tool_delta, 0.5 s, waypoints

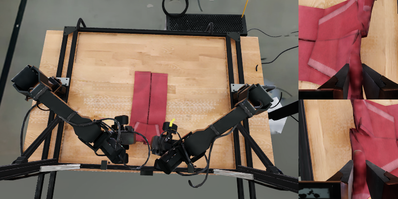R 37 794 2, -52 85 9, 24 5 97, 12. L -71 793 23, 54 84 -1, 3 -3 -100, 12. Camera 913, 1 97 25, 100 -1 0

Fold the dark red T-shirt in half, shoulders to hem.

R516515477504498500488 L517483479496499499488
